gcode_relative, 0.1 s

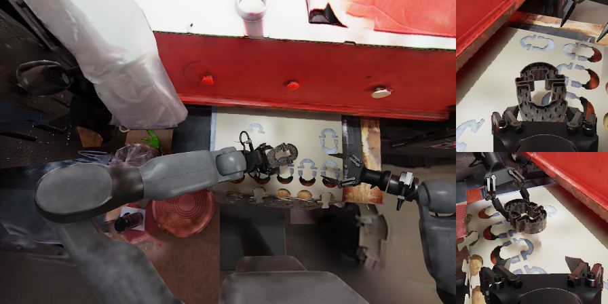R 370 -249 154, 34 73 -60, 91 -42 1, 89. L 407 -63 121, 18 -68 -71, -97 -26 0, 78. Camera 311 128 886, 16 0 -99, -1 -100 0

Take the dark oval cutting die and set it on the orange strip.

T1 G91 G1 X2.0 Y6.3 Z-0.3 A-0.1 B0.2 C1.1 S89.4
T2 G91 G1 X-0.7 Y-3.5 Z0.3 A0.1 B0.1 C-1.5 S37.6
